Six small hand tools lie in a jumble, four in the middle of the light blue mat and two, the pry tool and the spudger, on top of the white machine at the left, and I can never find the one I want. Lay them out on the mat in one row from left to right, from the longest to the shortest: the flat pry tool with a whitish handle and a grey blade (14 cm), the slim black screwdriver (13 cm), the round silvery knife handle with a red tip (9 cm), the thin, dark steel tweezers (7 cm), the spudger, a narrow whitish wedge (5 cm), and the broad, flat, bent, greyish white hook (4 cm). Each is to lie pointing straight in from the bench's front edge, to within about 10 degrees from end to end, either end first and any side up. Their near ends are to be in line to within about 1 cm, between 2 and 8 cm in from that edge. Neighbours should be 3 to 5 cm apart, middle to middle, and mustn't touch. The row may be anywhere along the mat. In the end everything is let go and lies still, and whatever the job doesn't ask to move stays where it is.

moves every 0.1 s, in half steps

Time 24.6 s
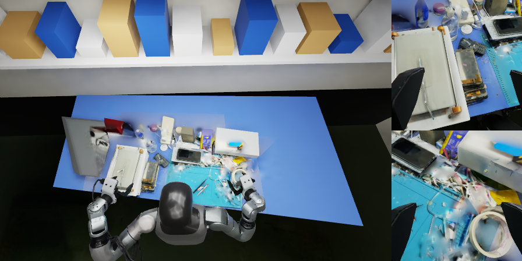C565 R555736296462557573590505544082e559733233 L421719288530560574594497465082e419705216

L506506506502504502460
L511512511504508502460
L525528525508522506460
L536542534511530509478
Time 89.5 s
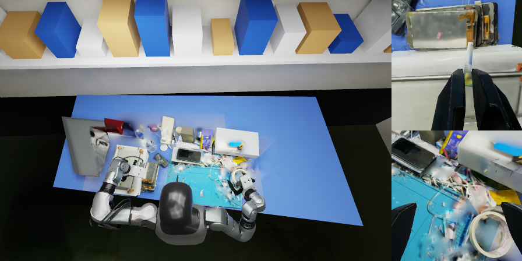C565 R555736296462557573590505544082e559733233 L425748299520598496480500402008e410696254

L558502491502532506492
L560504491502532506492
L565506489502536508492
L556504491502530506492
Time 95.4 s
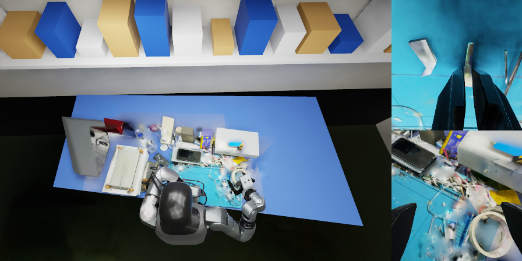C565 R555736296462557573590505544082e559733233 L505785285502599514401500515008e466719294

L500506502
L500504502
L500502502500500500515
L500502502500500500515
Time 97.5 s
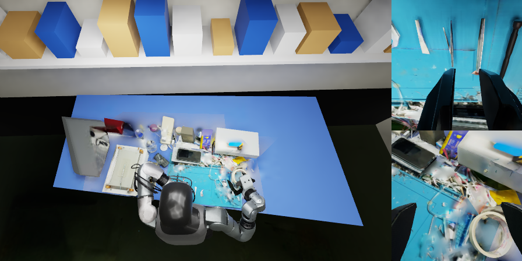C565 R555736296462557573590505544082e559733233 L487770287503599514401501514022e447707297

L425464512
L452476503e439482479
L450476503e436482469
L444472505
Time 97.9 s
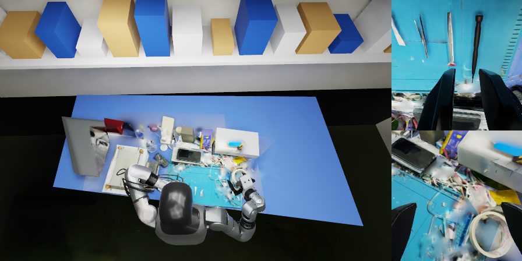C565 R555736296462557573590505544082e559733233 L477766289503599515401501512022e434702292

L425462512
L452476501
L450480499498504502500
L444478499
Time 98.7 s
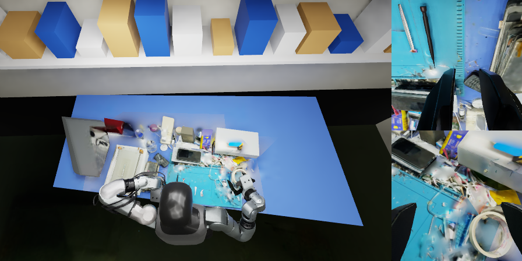C565 R555736296462557573590505544082e559733233 L458757291504599516401502513022e415695271

L425464514
L450478505
L448480503
L442478505498500500500
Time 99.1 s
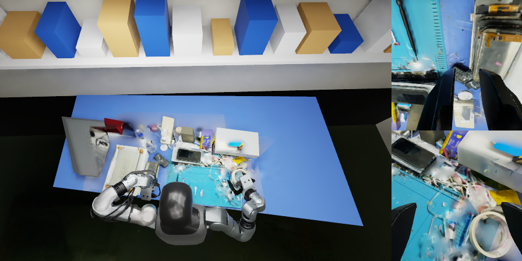C565 R555736296462557573590505544082e559733233 L446752293503598518401501513022e411695259

L422472510
L448482507
L442488507
L434492509502498500500
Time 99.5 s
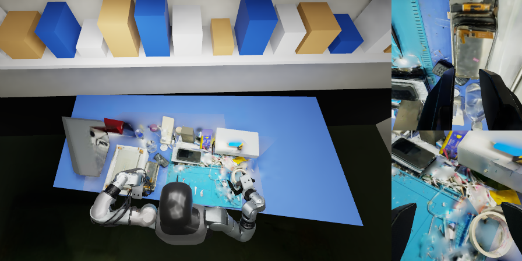C565 R555736296462557573590505544082e559733233 L436749294503598518401501512022e410695254

L415490512
L440494509
L438496509
L433498512
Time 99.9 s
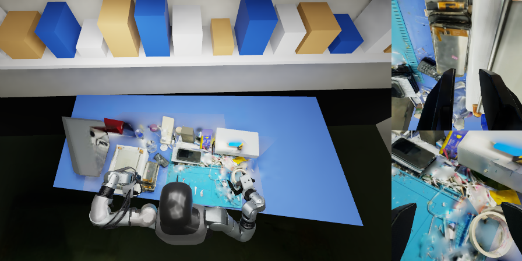C565 R555736296462557573590505544082e559733233 L425749296504598518401502512022e410696252

L415496514504496502500
L434498509502496504500
L442498507502496504500
L450498507
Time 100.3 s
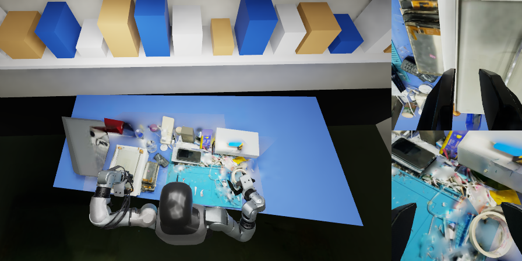C565 R555736296462557573590505544082e559733233 L415749297504598519401502511022e410696251

L448496511
L454496508
L462496508
L468498508
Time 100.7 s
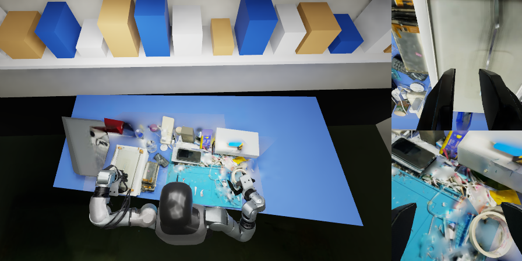C565 R555736296462557573590505544082e559733233 L408749298504598519401502510022e410696252

L478498507
L482498507
L482498505502498502500
L478500505
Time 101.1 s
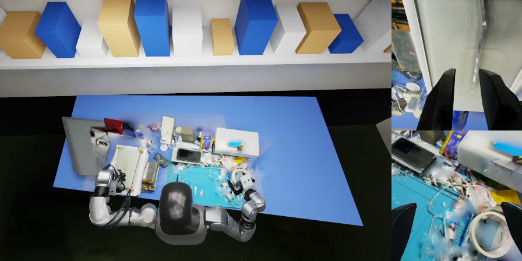C565 R555736296462557573590505544082e559733233 L406748298504598519401502510022e410696252

L478500505
L482500503
L488498503
L494500502
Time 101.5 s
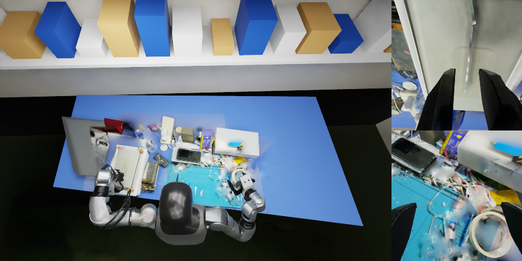C565 R555736296462557573590505544082e559733233 L404748298503598520400502509022e410696252

L496500502
L496500502
hold
hold
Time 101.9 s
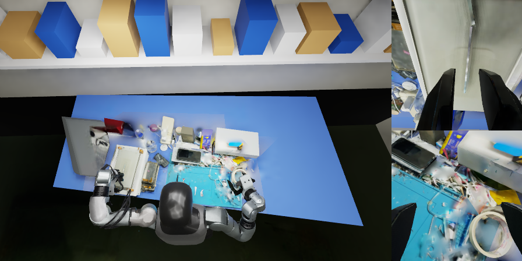C565 R555736296462557573590505544082e559733233 L403749298503598520400502509022e410696252

hold
hold
L500512502
L502524500
L506534500
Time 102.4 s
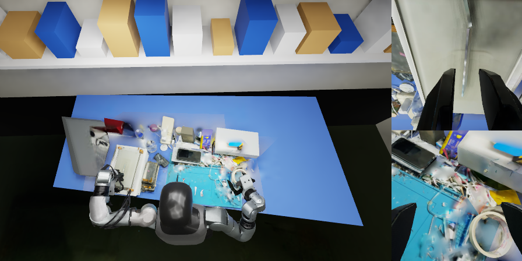C565 R555736296462557573590505544082e559733233 L403751299502598520400500509022e410696252

L506536498
L506532498
L506526500
L506518498500498498500
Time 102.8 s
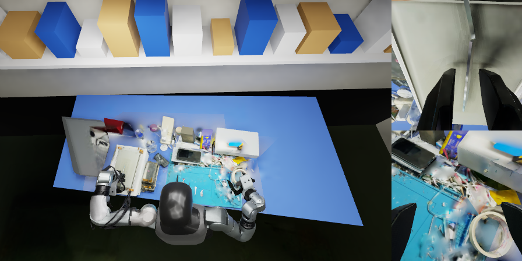C565 R555736296462557573590505544082e559733233 L403756299502598520400500509022e410696252

L504512498
L504508498
L504508498
L504508498500500498478
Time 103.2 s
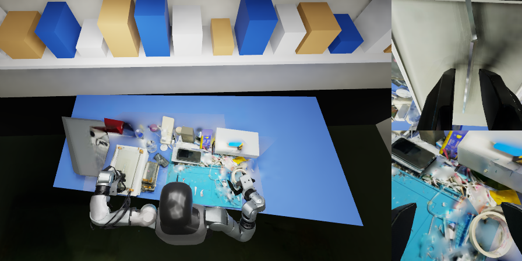C565 R555736296462557573590505544082e559733233 L403756299502598522400500509016e410696252

L504508496498500498478
L502506492496498498490
L499506490496498500492
L499508490496498500492
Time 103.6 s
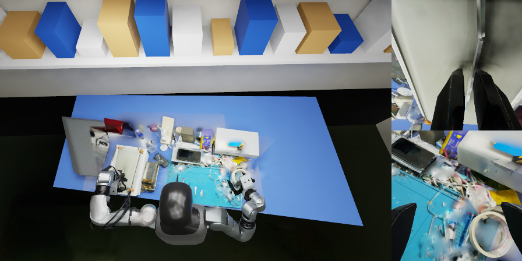C565 R555736296462557573590505544082e559733233 L404756300503597522400501509009e410696252

L500506492496500500492
L500496492
L500484492
L500472492
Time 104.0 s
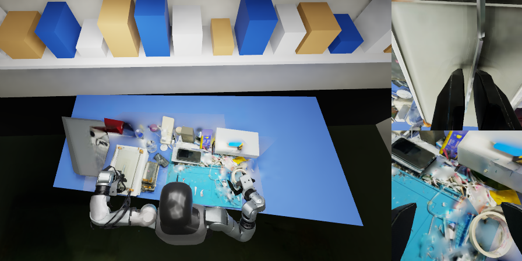C565 R555736296462557573590505544082e559733233 L403755298502598520400501509009e410696252

L500462500
L520464499
L538466498
L568478498
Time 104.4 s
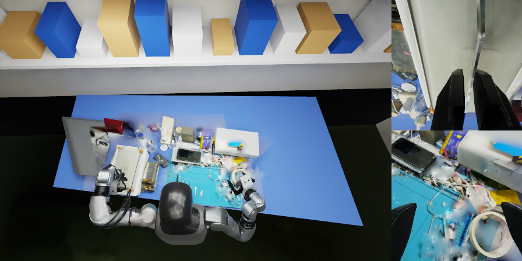C565 R555736296462557573590505544082e559733233 L405750299501598520400499508009e410696252

L584490496500502496492
L596496497500504494492
L600496499500506492492
L600498499500504492492
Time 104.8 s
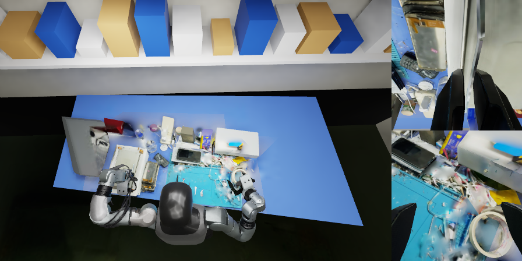C565 R555736296462557573590505544082e559733233 L420749299501598521401499510009e410695253

L598500497498502494492
L598500497498502494492
L596498495498502494492
L592500495
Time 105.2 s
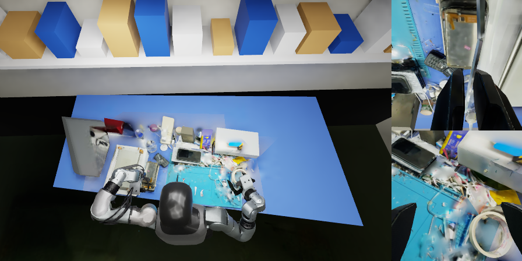C565 R555736296462557573590505544082e559733233 L434748299502598521401499513009e411695257

L590512495
L586524493498500496492e507516550
L582528494e509524556
L572532506504500496492
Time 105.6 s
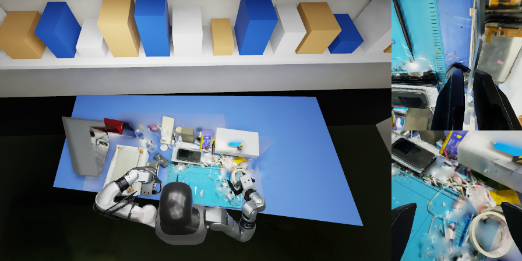C565 R555736296462557573590505544082e559733233 L450755297503599516401500514009e413697266

L563534521512500495492
L546556508506498498492
L538564504
L538568504
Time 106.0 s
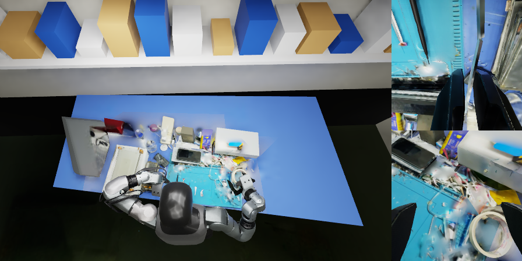C565 R555736296462557573590505544082e559733233 L459765298504598518401501515009e416703276

L532566504
L518542507
L511534509e511536511
L508534506e510536507
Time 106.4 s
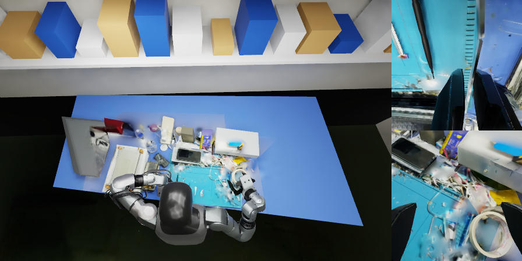C565 R555736296462557573590505544082e559733233 L464774298504598517401501514009e419710280

L512534505
L509524512
L506522506
L504518502
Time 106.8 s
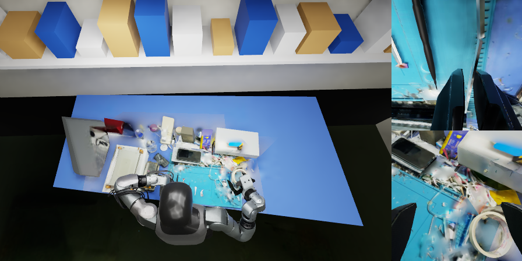C565 R555736296462557573590505544082e559733233 L465779298504598519401501514009e421715282

L502510502
L500510502
L498512500
L498514500
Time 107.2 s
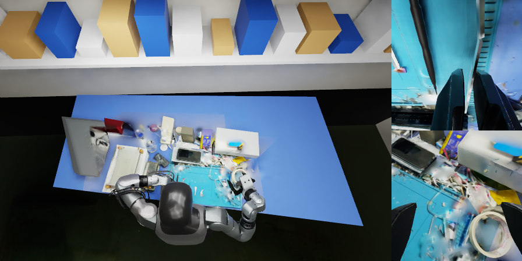C565 R555736296462557573590505544082e559733233 L466781299503598519401501514009e422717282

L498514500
L498510500
L498504500
hold
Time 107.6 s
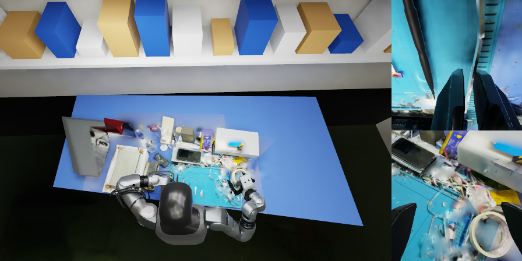C565 R555736296462557573590505544082e559733233 L466783299503598519401501514009e423718282

hold
hold
L504500502498498500492
L506500506496494500492
L506500508496492502492
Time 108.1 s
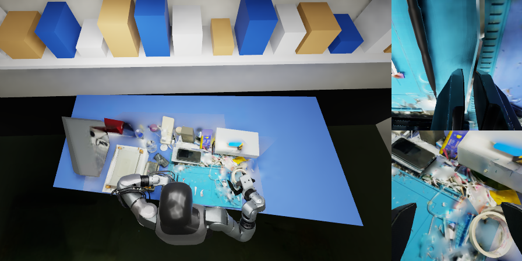C565 R555736296462557573590505544082e559733233 L467784299503598518401501513009e423718283

L504498508496492500492
L504500506
L502504504
L502506502
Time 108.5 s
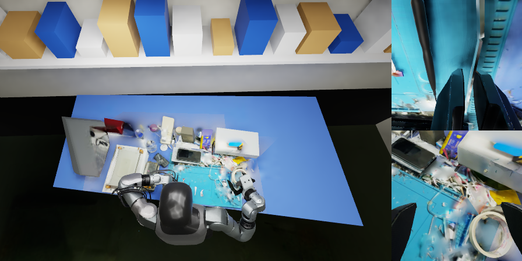C565 R555736296462557573590505544082e559733233 L467785300502598517400501510009e424719284

L500506502
L500504500
L498504500
L498502500500500500514
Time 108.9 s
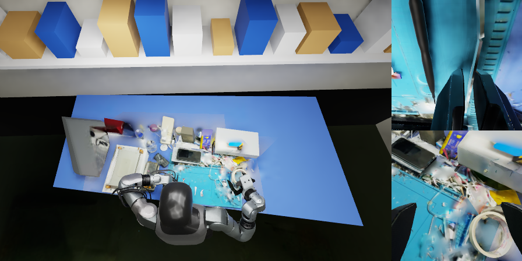C565 R555736296462557573590505544082e559733233 L467786300502599517400501509010e424719284

L500500500500500500513
L500500500500500500510
hold
hold
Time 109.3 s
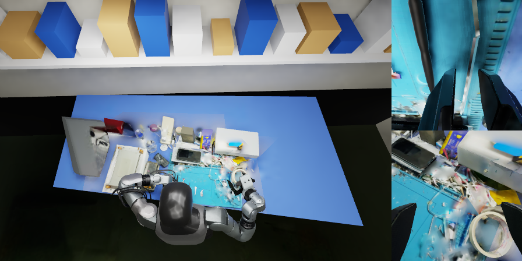C565 R555736296462557573590505544082e559733233 L467786300502599517400501509021e424719284

hold
L500488500
L500476500
L500464500
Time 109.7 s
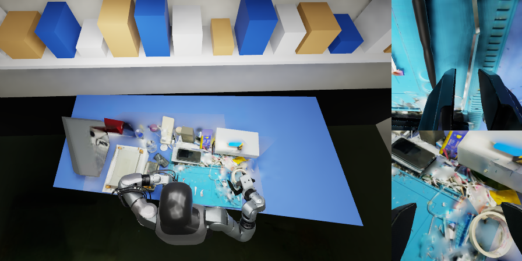C565 R555736296462557573590505544082e559733233 L467784300503598517401501510021e424718284

L500460500
L502452498500500500539
L506444496498500500539
L527432481492500500526
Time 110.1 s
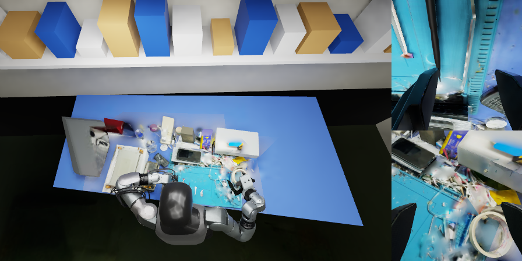C565 R555736296462557573590505544082e559733233 L468775300502598517401500510056e424714284

L546424466486498501507
L567426450482498499500
L573432442478498501500
L558450451482498501500
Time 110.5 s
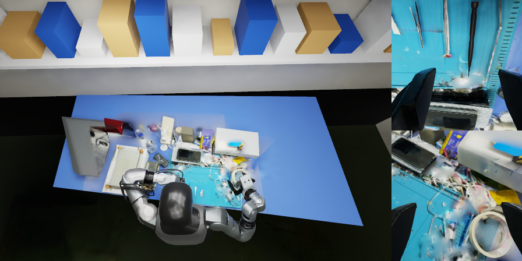C565 R555736296462557573590505544082e559733233 L479764292502600508401501512060e431712290

L536466468486496501500
L521478481492494500500e527472517
L521482487494498500500e527464515
L515488487494498502500
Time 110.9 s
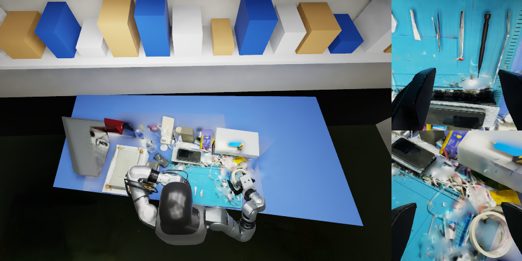C565 R555736296462557573590505544082e559733233 L484759288501600504401500511060e436708294

L511494483492498502500
L508494494
L508492496e512466503
L512490497498498498500e516460505
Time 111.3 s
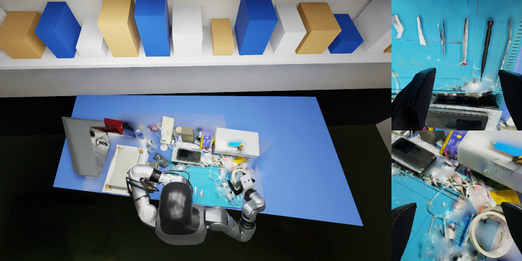C565 R555736296462557573590505544082e559733233 L485758287500600502401500510060e439706295

L510492491
L507496488492498500500
L506496496
L504496500e506486500
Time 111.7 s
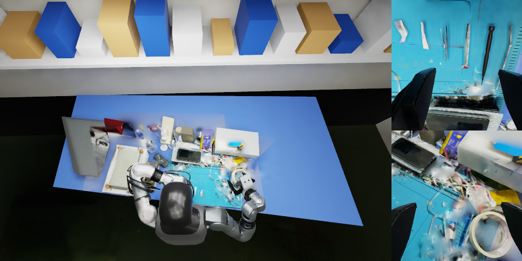C565 R555736296462557573590505544082e559733233 L486758285500600499400500510060e441703295

L504496504e504486500
hold
hold
hold
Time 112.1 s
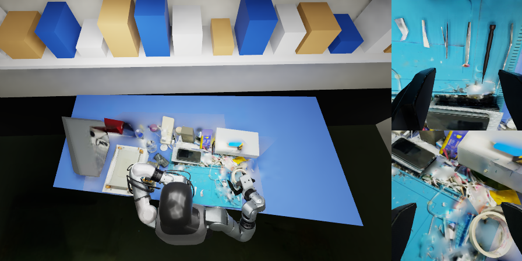C565 R555736296462557573590505544082e559733233 L486757286500600499400500509060e441701295

hold
hold
hold
hold
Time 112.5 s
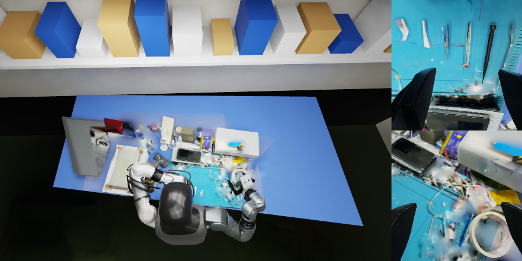C565 R555736296462557573590505544082e559733233 L486757286500600499400500509060e441701295

hold
hold
hold
hold
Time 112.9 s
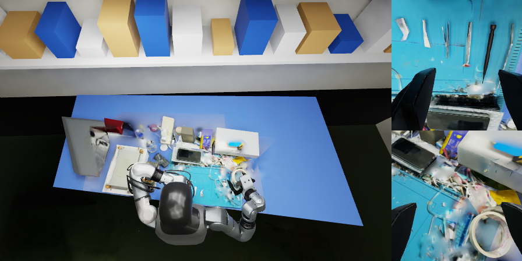C565 R555736296462557573590505544082e559733233 L487757286500600499400500509060e441701295

hold
hold
hold
hold
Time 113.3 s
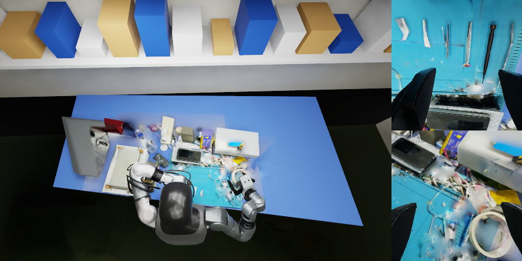C565 R555736296462557573590505544082e559733233 L487757286500600499400500509060e441701295

done
